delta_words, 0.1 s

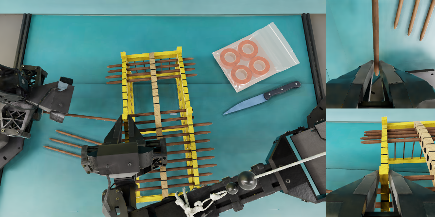R -79 504 131, -11 31 95, 99 4 10, 9. L -296 596 179, -1 100 0, -12 0 -99, 4. Camera 694, -1 96 29, 100 1 0

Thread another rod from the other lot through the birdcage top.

R right 1 down 13 tipright 2 close 9 L left 14 up 57 away 8 tipnear 1 ccw 10 close 4
